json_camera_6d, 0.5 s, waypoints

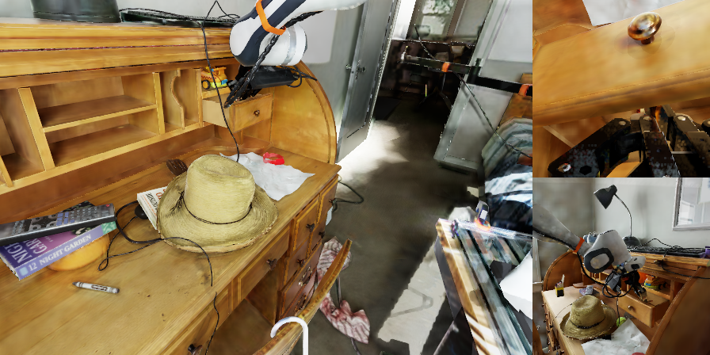R -84 -240 906, -33 54 77, -81 27 -53, 7. Camera 439, 6 -88 -48
{"arm": {"position": [-0.084, -0.240, 0.906], "rotation": [0.495, 0.796, -0.350, -0.806, 0.269, -0.528], "gripper": 0.007}}

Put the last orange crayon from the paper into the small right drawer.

{"arm": {"position": [-0.101, -0.238, 0.922], "rotation": [0.489, 0.811, -0.322, -0.803, 0.274, -0.529], "gripper": 0.000}}
